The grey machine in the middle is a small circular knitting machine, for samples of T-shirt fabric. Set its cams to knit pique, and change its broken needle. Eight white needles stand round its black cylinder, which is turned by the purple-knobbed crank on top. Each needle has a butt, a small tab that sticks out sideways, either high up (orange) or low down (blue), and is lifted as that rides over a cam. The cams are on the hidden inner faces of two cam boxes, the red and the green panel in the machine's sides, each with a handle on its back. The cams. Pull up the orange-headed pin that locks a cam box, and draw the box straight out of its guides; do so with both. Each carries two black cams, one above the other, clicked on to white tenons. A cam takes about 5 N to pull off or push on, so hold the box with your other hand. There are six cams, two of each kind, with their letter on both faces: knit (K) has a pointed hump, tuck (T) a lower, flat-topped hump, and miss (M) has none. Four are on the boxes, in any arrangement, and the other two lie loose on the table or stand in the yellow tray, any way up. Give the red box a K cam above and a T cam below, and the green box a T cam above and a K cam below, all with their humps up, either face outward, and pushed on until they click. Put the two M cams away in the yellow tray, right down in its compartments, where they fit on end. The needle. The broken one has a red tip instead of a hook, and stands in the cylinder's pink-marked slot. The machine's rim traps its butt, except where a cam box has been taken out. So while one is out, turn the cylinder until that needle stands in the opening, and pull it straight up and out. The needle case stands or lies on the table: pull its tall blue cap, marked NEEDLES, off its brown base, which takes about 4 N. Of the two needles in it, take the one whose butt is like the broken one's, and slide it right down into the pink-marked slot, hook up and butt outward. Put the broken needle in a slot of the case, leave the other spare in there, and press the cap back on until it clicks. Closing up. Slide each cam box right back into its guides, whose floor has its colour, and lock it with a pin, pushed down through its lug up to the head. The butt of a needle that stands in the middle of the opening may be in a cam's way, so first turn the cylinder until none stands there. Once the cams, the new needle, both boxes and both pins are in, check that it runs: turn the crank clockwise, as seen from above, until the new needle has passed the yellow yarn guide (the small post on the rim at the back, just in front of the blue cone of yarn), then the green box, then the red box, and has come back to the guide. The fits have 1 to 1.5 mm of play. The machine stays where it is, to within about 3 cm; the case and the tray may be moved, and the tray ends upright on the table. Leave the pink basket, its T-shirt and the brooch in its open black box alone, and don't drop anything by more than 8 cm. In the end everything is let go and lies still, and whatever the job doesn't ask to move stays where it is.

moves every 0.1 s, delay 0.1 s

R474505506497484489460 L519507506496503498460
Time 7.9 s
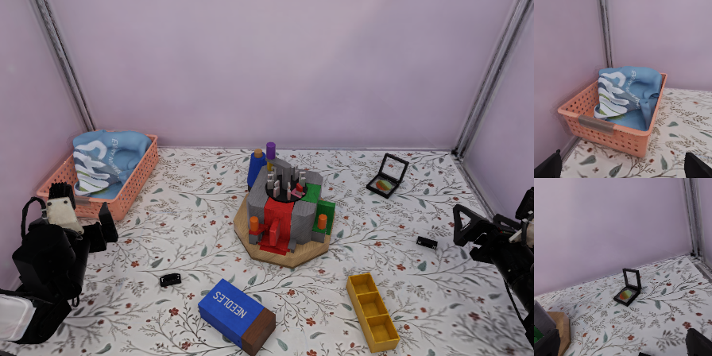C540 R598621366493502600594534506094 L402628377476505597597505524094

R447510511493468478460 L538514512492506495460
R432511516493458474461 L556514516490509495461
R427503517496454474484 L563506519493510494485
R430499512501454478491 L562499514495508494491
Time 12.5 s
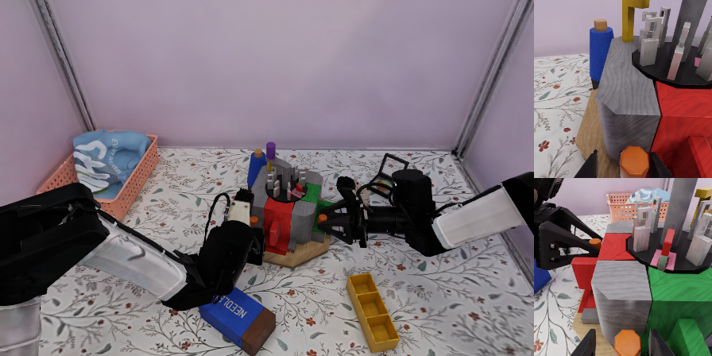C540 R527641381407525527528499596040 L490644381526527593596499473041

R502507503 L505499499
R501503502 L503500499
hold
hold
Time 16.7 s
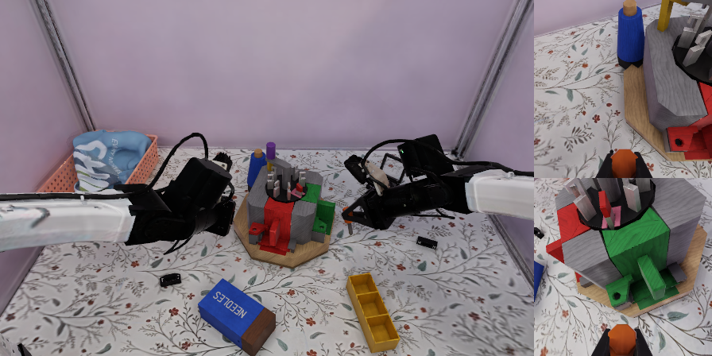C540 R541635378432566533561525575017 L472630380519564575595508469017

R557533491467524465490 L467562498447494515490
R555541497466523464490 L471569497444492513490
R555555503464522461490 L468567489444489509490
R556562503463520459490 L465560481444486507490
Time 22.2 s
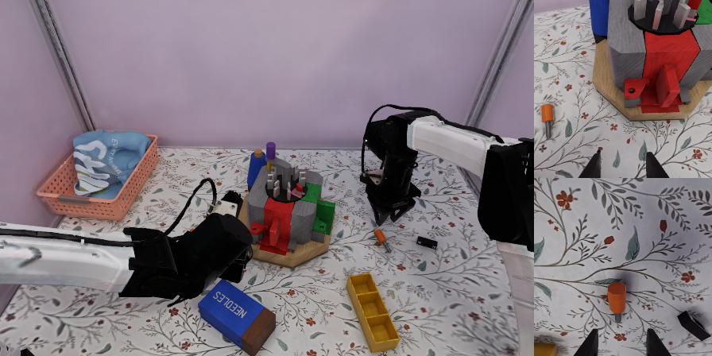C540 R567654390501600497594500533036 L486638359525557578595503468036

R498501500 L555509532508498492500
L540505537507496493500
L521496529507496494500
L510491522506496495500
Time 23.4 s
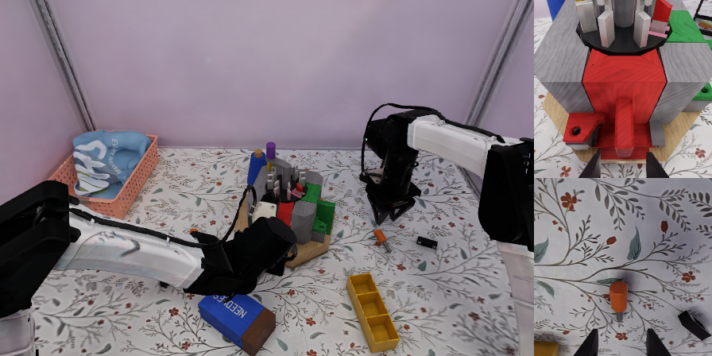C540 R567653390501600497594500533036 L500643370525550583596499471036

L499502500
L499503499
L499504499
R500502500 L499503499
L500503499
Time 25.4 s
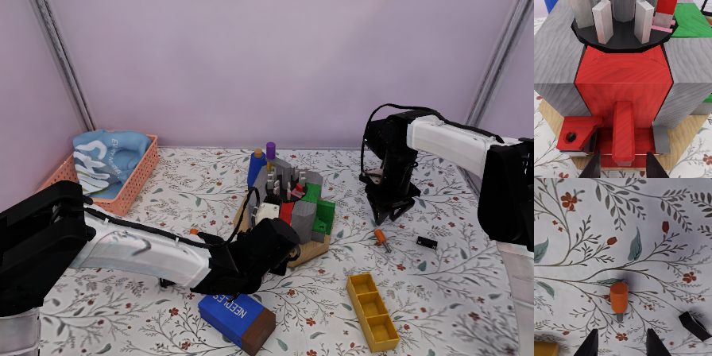C540 R567654390501600496594500533036 L501647372523552583596502472036

L508498513501502497500
L507497510501502497500
L506498509501502497500
L506498509501502497500
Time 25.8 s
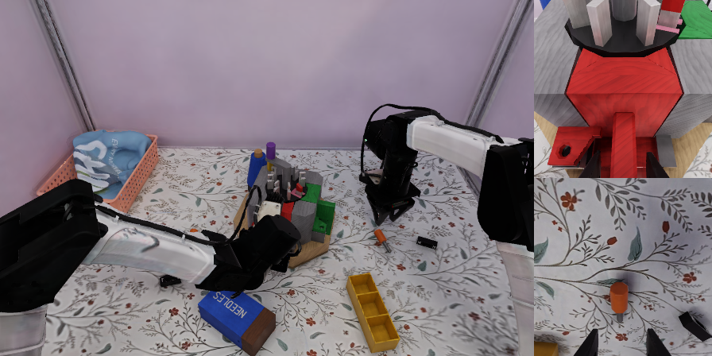C540 R567654390501600496594501533036 L502648375523551583596502472036

L505500510
L504501511500500498500
L504499509
L505496506
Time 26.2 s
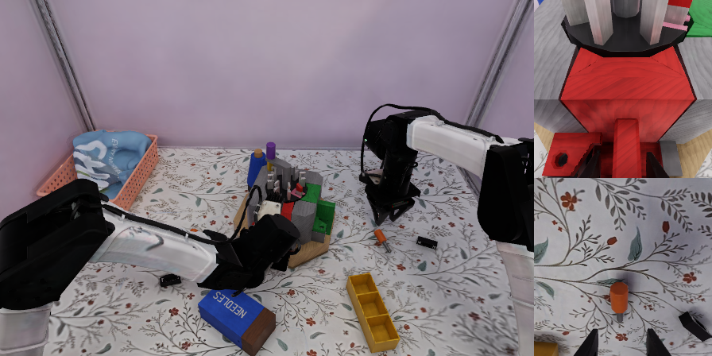C540 R567654390501600496594501533036 L502649377523551583596502472036

L503496504
L502497503
L502497503
L502497502
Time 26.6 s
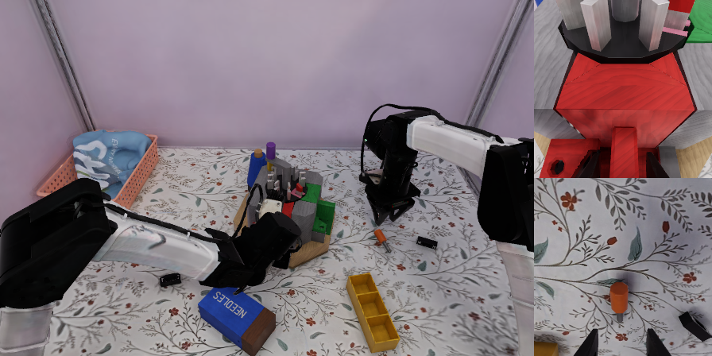C540 R567654390501600496594501533036 L502649378523551583596501472036

L503497501
L502497500
L502497500
L502497500
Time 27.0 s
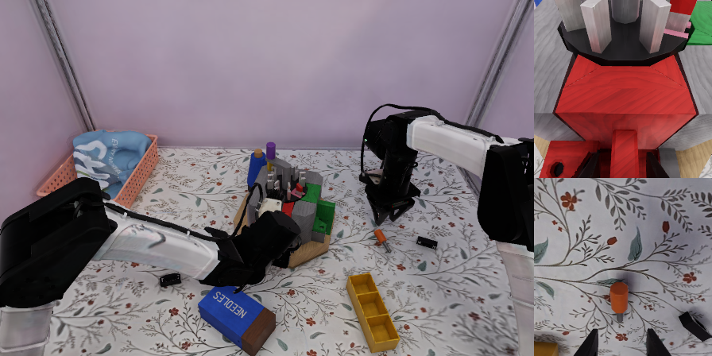C540 R567654390501600496594501533036 L503649378524551582596501472036

L502497500
L501498500
L501498500
L501498500
L501498500
L501498500
L501498500
L501498500
L501498500
L501498500
L501498500
L501498500
L501498500
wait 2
R500500499500500500531 L501498500501500499464
R500500499500500500531 L501498500501500499464
R500500499500500500519 L500499500500501500482
L500500500500501500487
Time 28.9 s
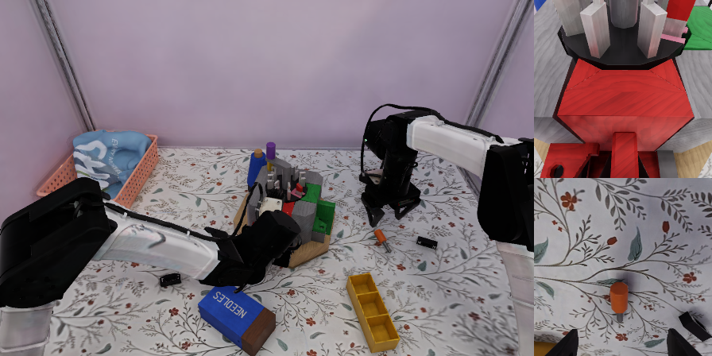C540 R567654390501600496594501533067 L503648378524551583596500472014

L500500500500501500487
L500500499500500500487
R481482497509496506500 L495500487500499499490
R462464495519491512500 L490500474500498499490
R450446485525487517500 L487500465
R442427483531484521500 L485501458499499501490
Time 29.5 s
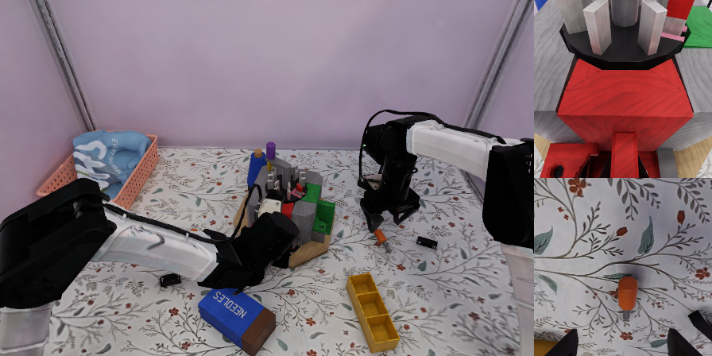C540 R562652385497600501592502539067 L502648375525550583596500471014

R444423479532483523500 L481506462497499505490
R449430475531483523500 L477512466495499509490
R453440468529482524500 L481493470493502508490
R453444464529481526500 L485475471492505507490
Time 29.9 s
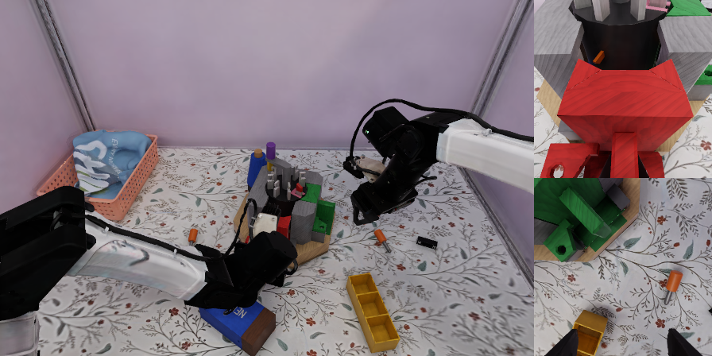C540 R548632373476593526583506555067 L500648365526551582595502469014

R450442462531479529500 L481458469490513504490
R446438463534478532500 L478446467489521499490
R442439461535476534500 L473450457489532496490
R440441459534475535500 L468466447490541496490
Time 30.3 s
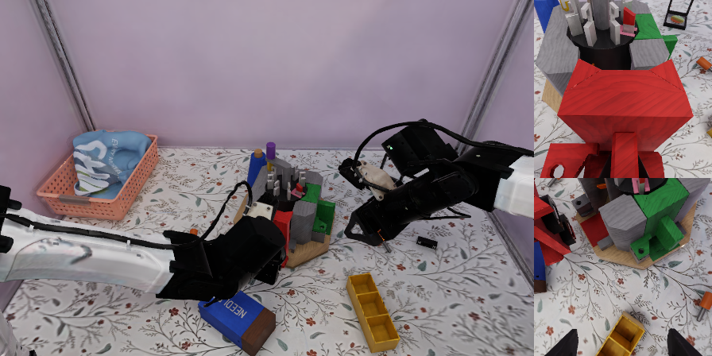C540 R537620356448576540567507574067 L498628356544553572588492452014

R447446454532475535500 L473488448491546498490
R454448450530475535500 L486502449492550498490
R461460458524480530500 L502507453494552497490
R465469468518484525500 L510508454495553495490
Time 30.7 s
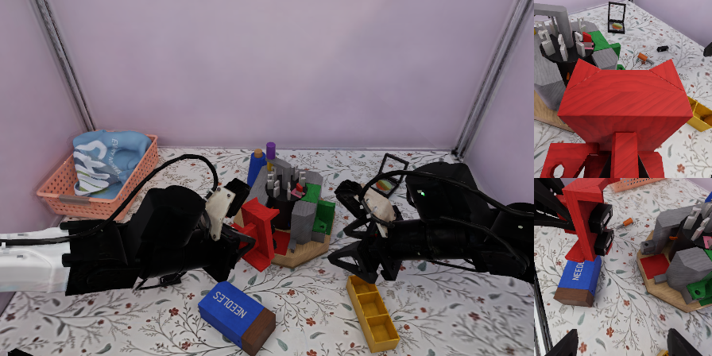C540 R525614338422550538545503589067 L490620345573551545560484422014

R465483486511490516500 L510496455501552489490
R467496497506493509500 L508484454507552483490
R474494503504496507500 L503478456512551479490
R483491504504498507500 L500473458516550475490
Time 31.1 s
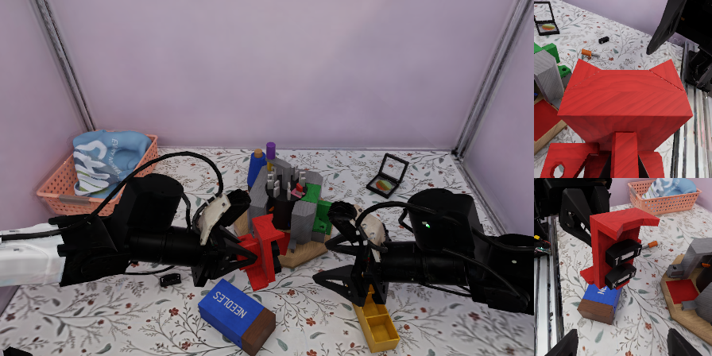C540 R518617334417544533537501593067 L492618337590542510519482404014

R489482502505499508500 L504477471518548473490
R491480501505499508500 L509486482520546473490
R492482501504499507500 L520522507511536483490
R493483501504499507500 L527547528503526491490
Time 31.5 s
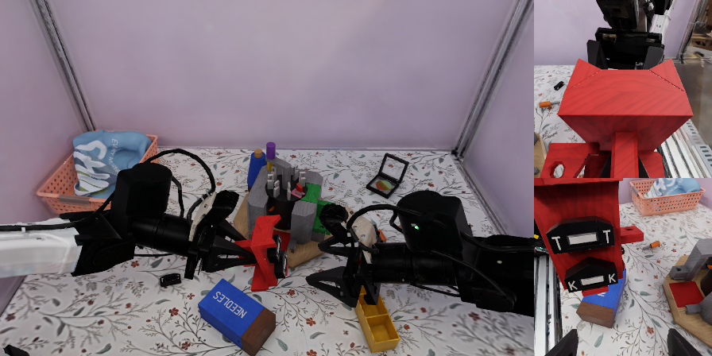C540 R516616335416543533537501593067 L496615334595521479479498402014

R494485501503499506500 L521533525500517494490
R495488501502500505500 L509514512500511495490
R497492500501500503500 L499493496502508495490
R498495500 L498484491502507494490
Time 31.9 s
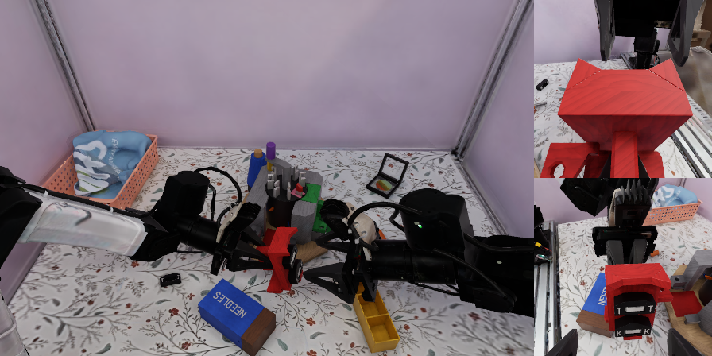C540 R515613335414538534536500593067 L501627342593519470470497405014

R500497500 L498488493500506497490
R500498501 L497491494499505498490
L497493495498504499490
L497496497
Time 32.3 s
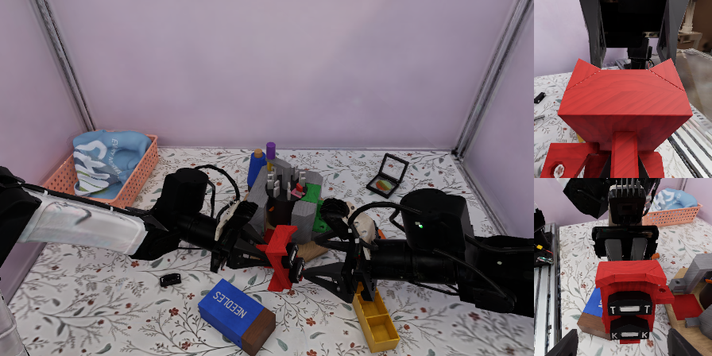C540 R515613335413537534536500593067 L501624341593515465465501406014

L498499498
L499502500498499502490
L499503501498499502490
L500503502498499502490
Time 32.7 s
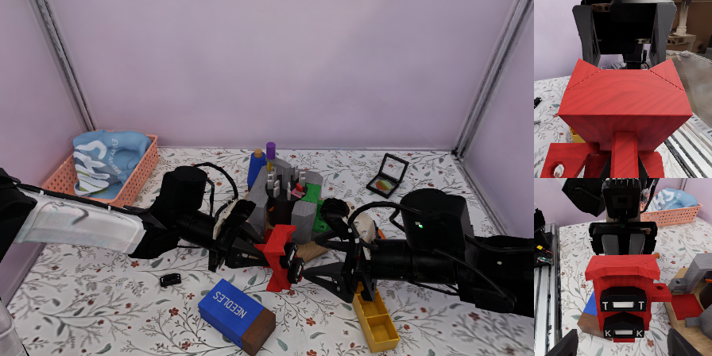C540 R515613335413537534536500593067 L501623340592515464463501407014

L500502502
L500502502
L500502501
hold
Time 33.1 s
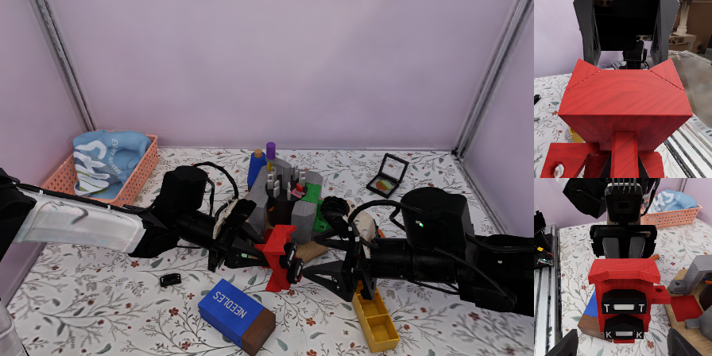C540 R515612335413537534536500593067 L501623340592515464464499407014

R501502500
R501502500
hold
hold
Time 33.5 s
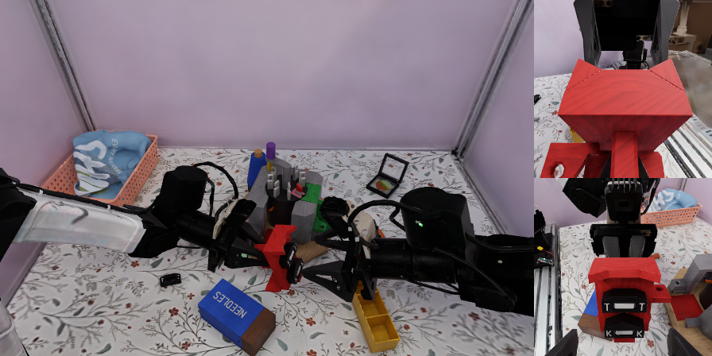C540 R515612335413537534536500593067 L501623340592515464464499407014

hold
R493502504501501502500
R487502508501501504500
R487502508501501504500
R486504507501501503500
R487502505501501503500
R489500504502500503500
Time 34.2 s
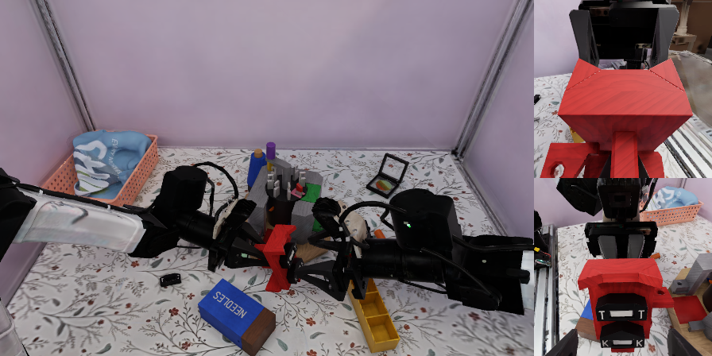C540 R512615337413537534537501593067 L501624340592515464464499407014

R488500504
R489498504502500502500
R488497504502500502500
R488498503
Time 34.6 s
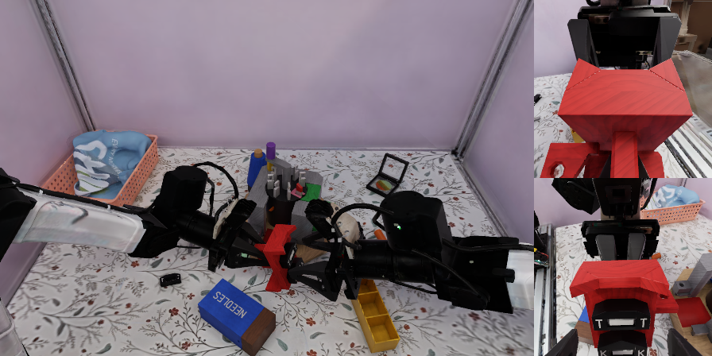C540 R510616338414538534537502593067 L501624341592515464464499407014

R488500503
R489501503501500501500
R490500503
R493497502
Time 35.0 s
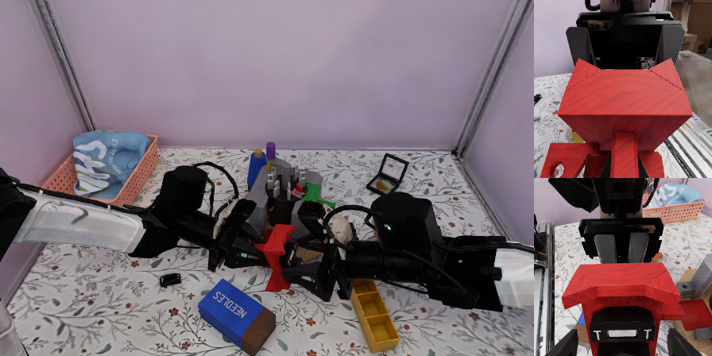C540 R507618339414539533537502593067 L501624341592515464464499407014

R495496501
R495497500
R496497500
R496497500
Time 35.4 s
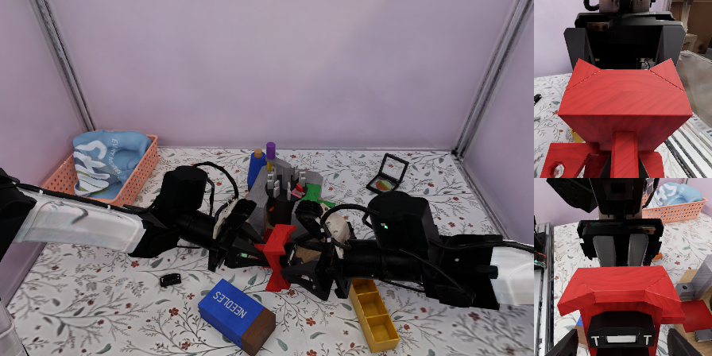C540 R507618339414538533537502593067 L501624341592515464464499407014

R496497501
R497498501
R498499501
hold
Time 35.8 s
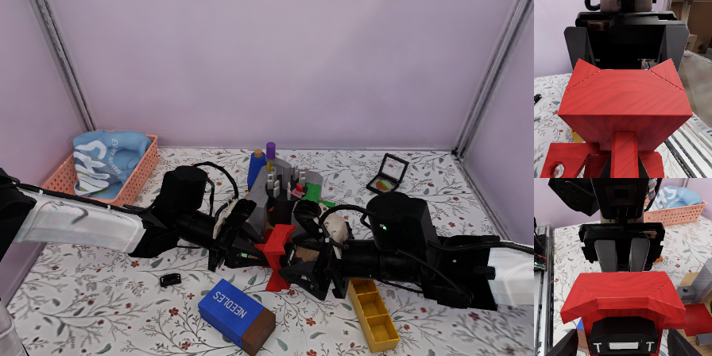C540 R506617339414537534537501593067 L501624341592515464464499407014

hold
hold
hold
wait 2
R501500500500500500460
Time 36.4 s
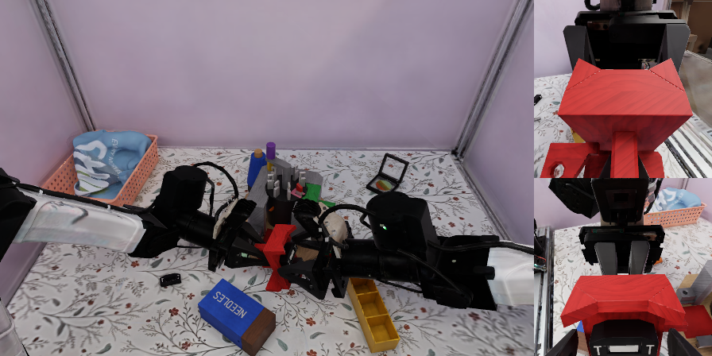C540 R506617339413536534537501593067 L501623341592515464464500407014

R501500500500500500460
R501500500500500500460
R500501499500499500460
R500501499500499500460
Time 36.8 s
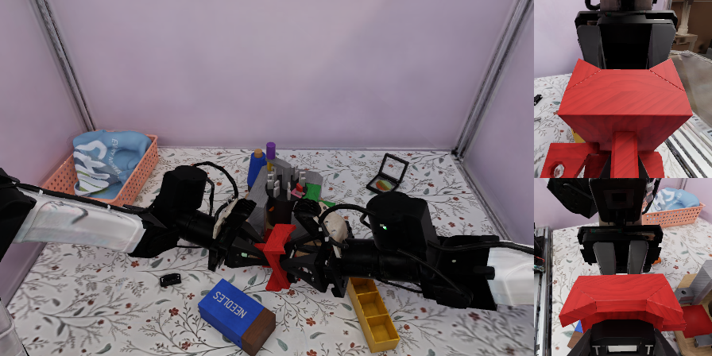C540 R506617339414536535538501593043 L501623341592515464464500407014

R500501499500500500460
R505501498499500499490
R511501496
R514499495
R518498493
R525504487497499495490 L500502499
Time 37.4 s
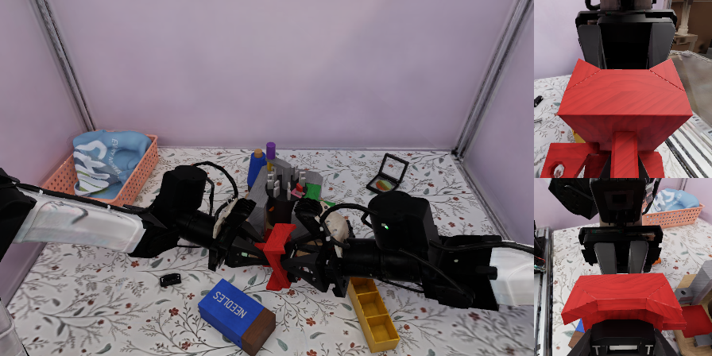C540 R507616339414536535538501593043 L501623341592515464464501407014

R530511484495498493490 L500502500
R541518492492503488490 L500502500
R551529502489509483490 L500502500
R555545518484515476490 L500502500
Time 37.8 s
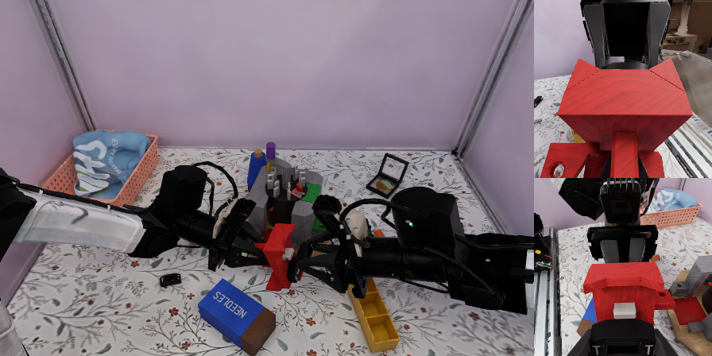C540 R516613337415540536540502592043 L501623341592515464464500407014

R555556528481519471490
R557560531478521468490
R559557530476522468490
R566552523475523468490
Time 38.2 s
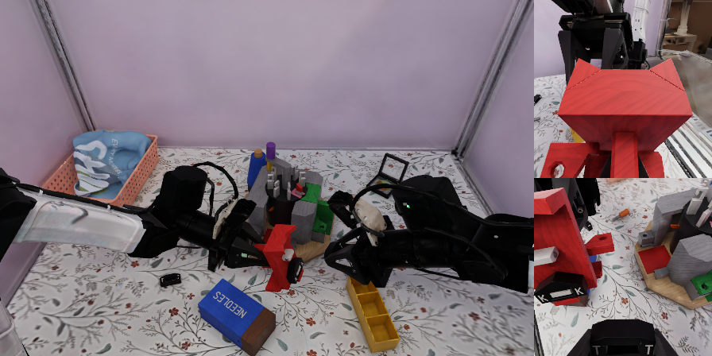C540 R530626348436565541558506581043 L501624340592515464464499407014

R571548516474523469490
R576543507472523469490
R580540499470523469490
R571533508475523475490
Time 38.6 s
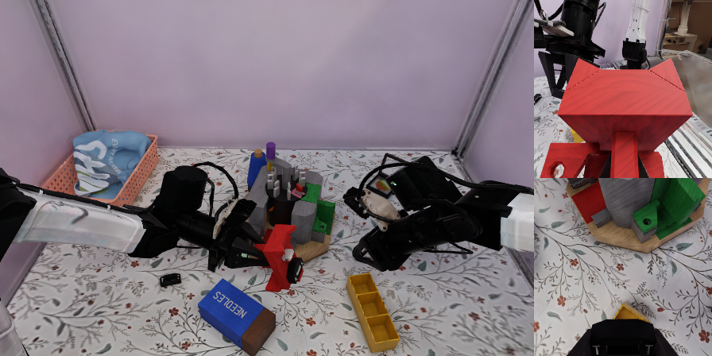C540 R548637356465587535577505564043 L501624341592515464464499407014

R560528519481522481490
R545542517486517486490
R532556511488512490490
R523560495488507491490
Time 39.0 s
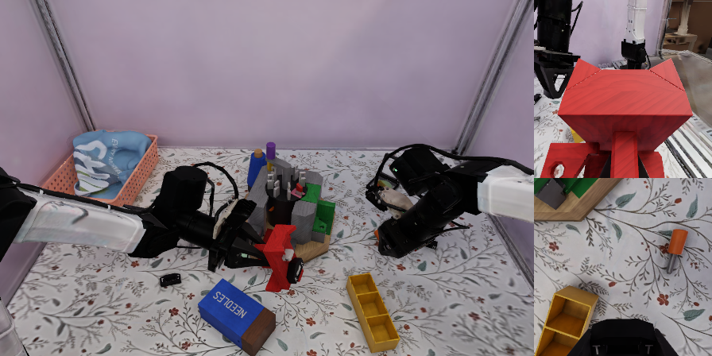C540 R562647364483595527588502547043 L501624341592516464464499407014

R520559485488504492490
R516543484491502494490
R514530488495502496490
R512522490496502496490
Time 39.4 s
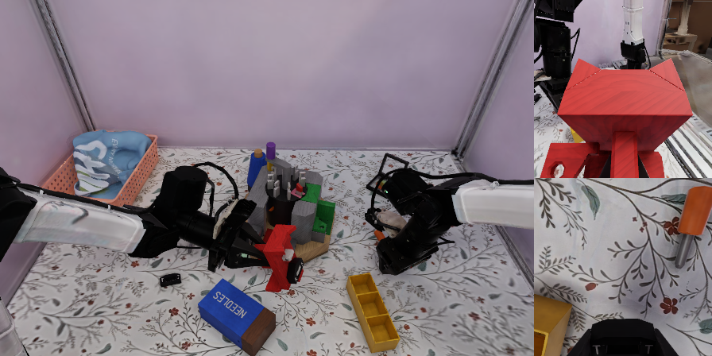C540 R564660362488597520589502545043 L501624341592516464464499407014

R512520488495502496490
R513518486494502495490
R513516485494502495490
R513513485494501496490
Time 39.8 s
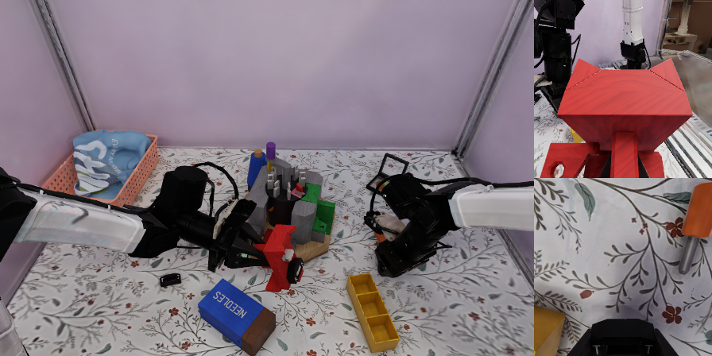C540 R564662363488597521589502545043 L501624341592516464464499407014

R513512486494501496490
R513512485494501496490
R513512485494501496490
R511510486494501496490
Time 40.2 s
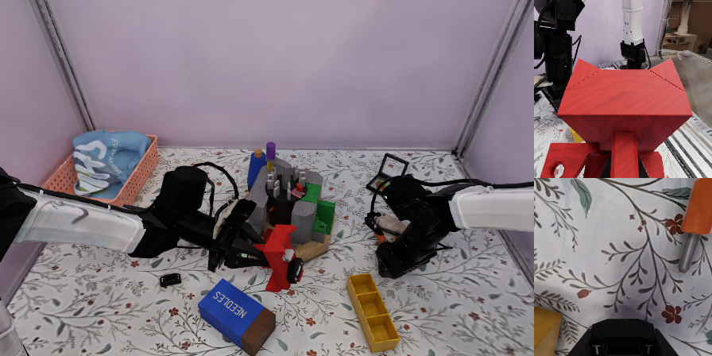C540 R565664362488597519590502544043 L501624341592516464464499407014

R508506490496501497490
R505503494497500498490
R504502495
R502501497
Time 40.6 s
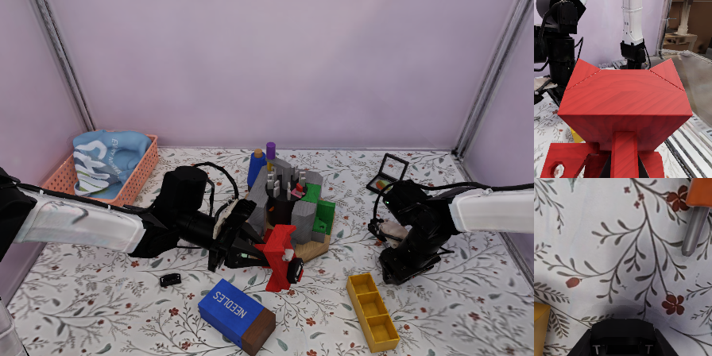C540 R567665360491598517590501544043 L501624341592516464464499407014

R501500498
hold
hold
hold
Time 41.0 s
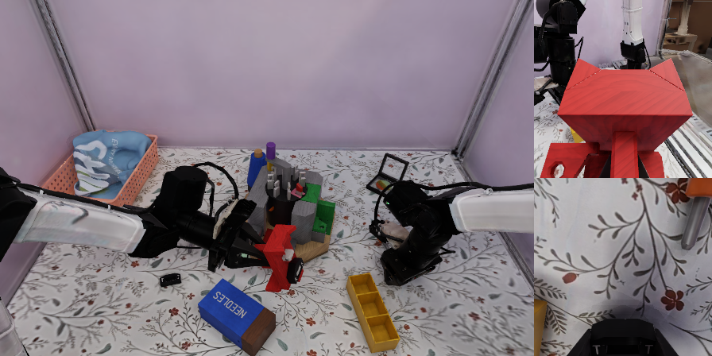C540 R567665359491598516590501544043 L501624341592516464464499407014

hold
R499500500500500500520
R499500500500500500520
R500481491498499500519
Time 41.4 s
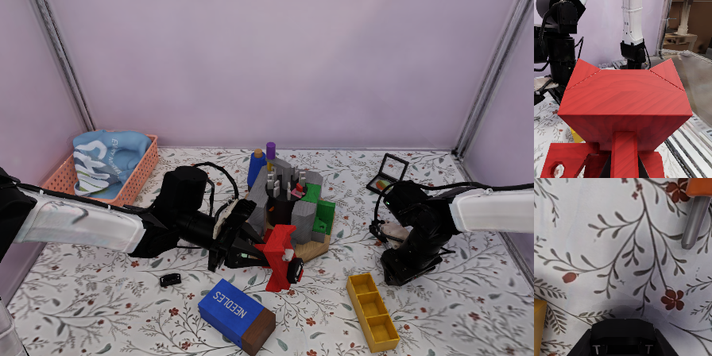C540 R567665359491598516590501544061 L501624341592516464464499407014

R500463482496497500500
R496444474502494504500
R490428475510492510500
R480423473519488517500
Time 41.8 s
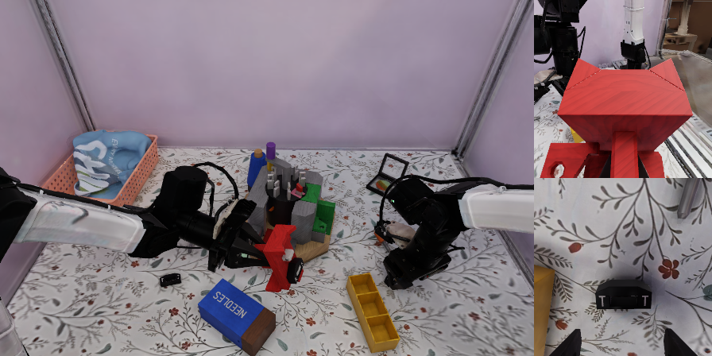C540 R569655354490598516589501545062 L501624341592516464464499407014

R473428470522485521500
R457436474527480526500
R443439481531476529500
R429446492533474531500
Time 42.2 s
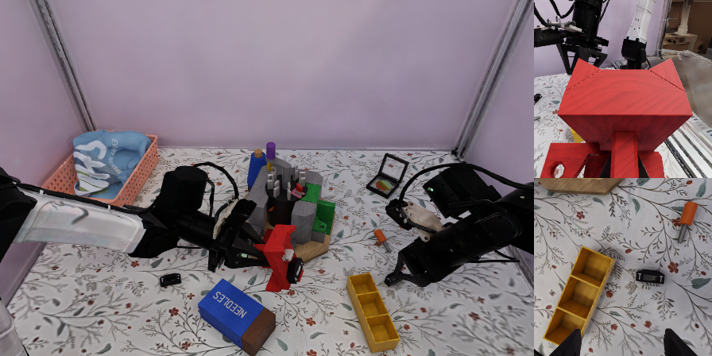C540 R560634345466586537580505560062 L501624341592516464464499407014

R420448502534473533500
R418452501532473534500
R419451496531473535500
R427452485528474534500
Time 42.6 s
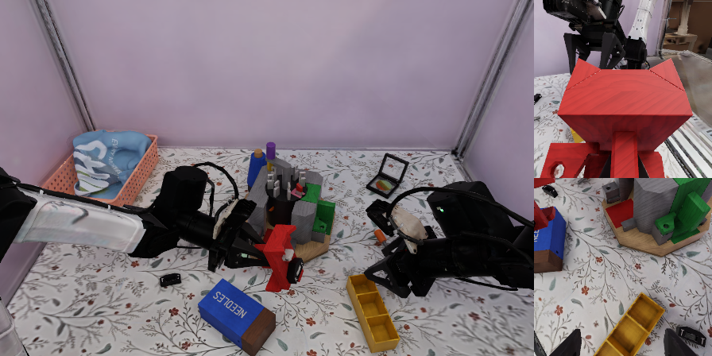C540 R540628342437564544561506579062 L501624341592516464464499407014

R434452477526475532500
R444462480520480526500
R451471486515485520500
R459485495509490513500
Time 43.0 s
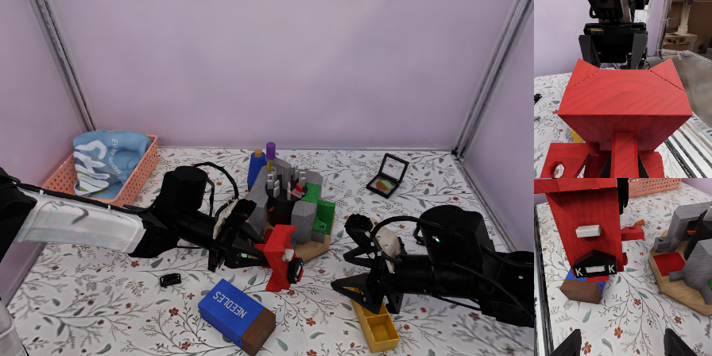C540 R526624336419546538544503590062 L501624341592516464464499407014

R464496499505493508500
R475493500504495507500
R483486500505496507500
R488477500506497509500
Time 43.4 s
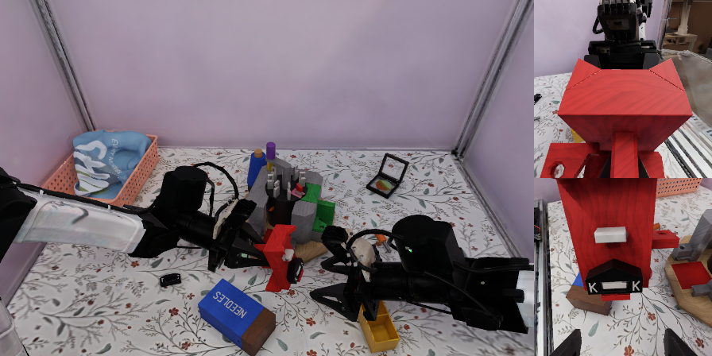C540 R519630335417545533539503592062 L501624341592516464464499407014

R489475500506498509500
R490476500505498508500
R491478499505498508500
R492480500504498507500
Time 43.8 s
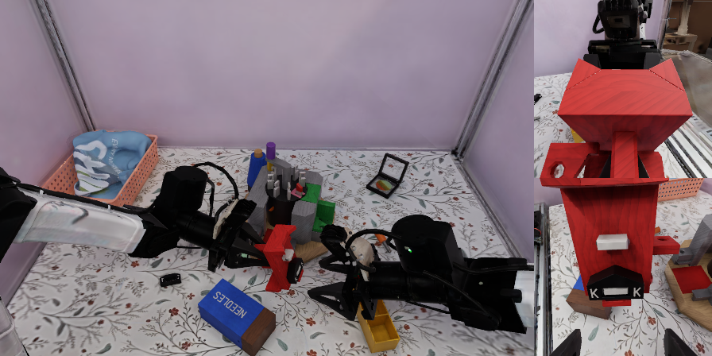C540 R518628335416543533538502592062 L501624341592516464464499407014

R493482500504498506500
R495486500503499504500
R497490499502499503500
R498492499
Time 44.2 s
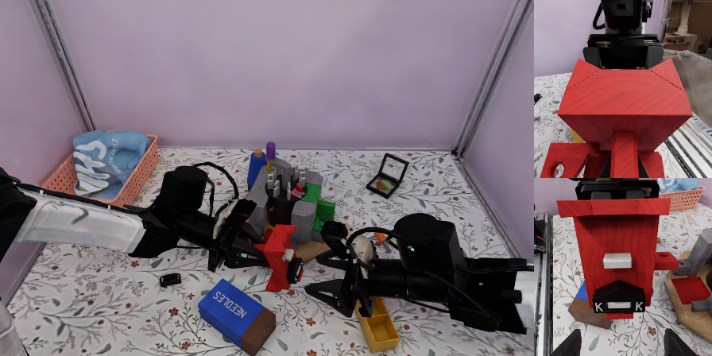C540 R516625335414538534537501593062 L501624341592516464464499407014

R499494500
R499497501
hold
hold
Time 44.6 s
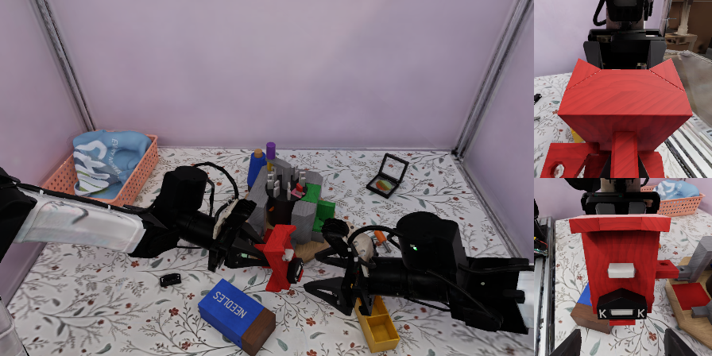C540 R516623335413536534537501593062 L501624341592516464464499407014

R501502500
R501502500
R501503501
R501502501
R501502500
R501502500
R500502500
R501502500
R501502500
R501502500
R496502503500500501505
R491501505501501502505
R488502506
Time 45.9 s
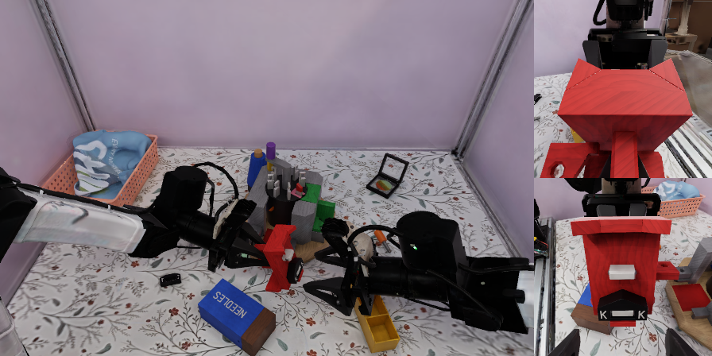C540 R515623335413536534536501593066 L501624341592515464464499407014

R486502506
R486498505501500503500
R487497505501500503500
R490496505501501503500
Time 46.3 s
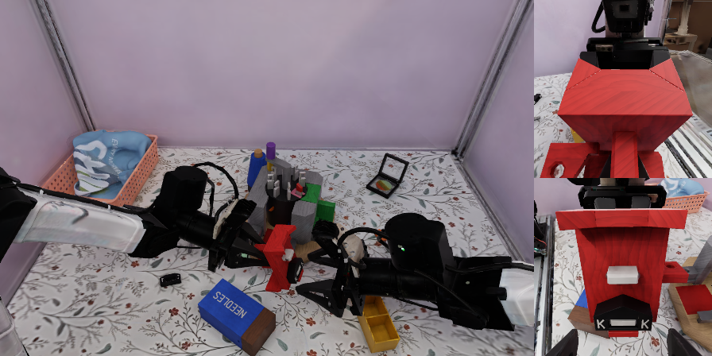C540 R512626337413537533536501593066 L501624341592515464464499407014

R491499504
R491501503500501501500
R491503502
R493501502
